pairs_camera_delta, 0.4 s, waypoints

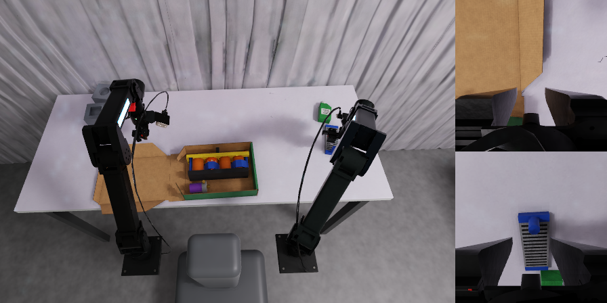R 449 -30 1073, 7 34 94, -97 -20 14, 50. L -324 -70 1050, -1 53 85, -6 -85 53, 39. Camera 1004, -2 -50 -87

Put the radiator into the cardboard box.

R: position x=+0 y=+0 z=+0 grip=+1 | L: position x=-8 y=-14 z=+3 rotation rx=+2.0 ry=+1.3 rz=-0.6 grip=+1
